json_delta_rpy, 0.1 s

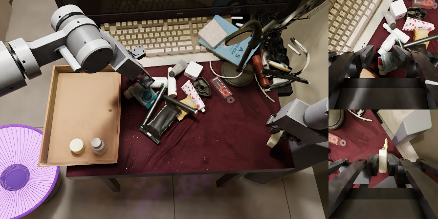R 406 -275 89, 19 -15 -97, -60 -80 0, 17. L 599 75 72, 24 -34 -91, -82 -58 0, 42. Camera 193 61 756, 40 -5 -92, -5 -100 4

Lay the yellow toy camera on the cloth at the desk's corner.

{"right": {"position": {"x": 0.1, "y": -0.2, "z": -6.3}, "grip": 0.14}, "left": {"position": {"x": 0.9, "y": -0.2, "z": -1.3}, "rotation": {"roll": -0.1, "pitch": 0.1, "yaw": 0.5}, "grip": 0.58}}
